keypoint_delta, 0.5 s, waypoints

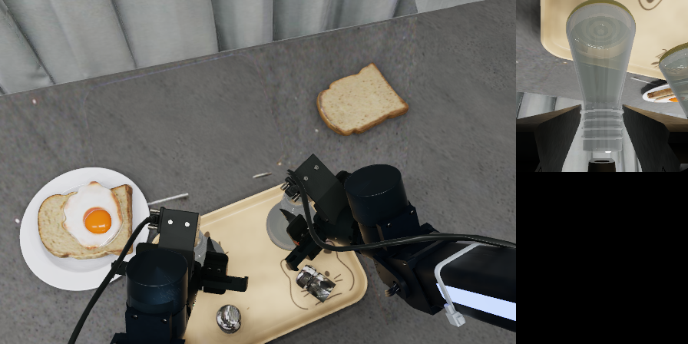R 56 726 275, -56 64 52, -68 -1 -73, 43. L -91 725 217, 10 63 77, -99 -1 14, 43. Camera 839, 0 91 41, 100 0 0

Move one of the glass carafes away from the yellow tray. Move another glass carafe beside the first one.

R499476504471499468530499532 L498477502543500494458500506
